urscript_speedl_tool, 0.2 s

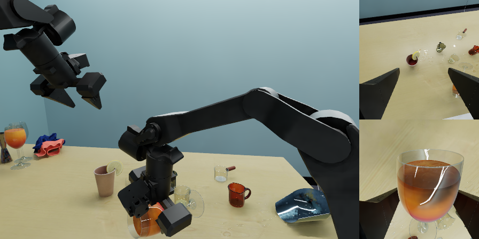R -58 329 414, -11 97 22, -59 -24 77, 74. L -256 68 518, 20 77 60, 95 0 -31, 86. Camera 413, 0 20 98, 100 0 0

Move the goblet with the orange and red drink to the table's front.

speedl(in_tool([-0.013, 0.005, -0.056, -0.22, 0.29, 0.41]), a=5) # right
rq_move(158) # right
speedl(in_tool([0.000, 0.000, 0.000, 0.00, 0.00, 0.00]), a=5) # left
rq_move(0) # left
